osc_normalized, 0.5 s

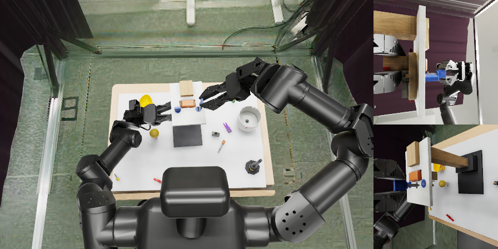R 416 -62 412, -2 70 -72, -100 -2 1, 23. L 444 5 288, 4 -94 34, -100 -5 1, 28. Camera 3 16 1334, 34 -1 -94, -2 -100 1

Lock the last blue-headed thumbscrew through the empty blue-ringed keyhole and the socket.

[0.021, 0.050, -0.038, -0.013, -0.003, 0.031, 0.82, 0.000, 0.000, 0.000, 0.000, 0.000, 0.000, 0.74]
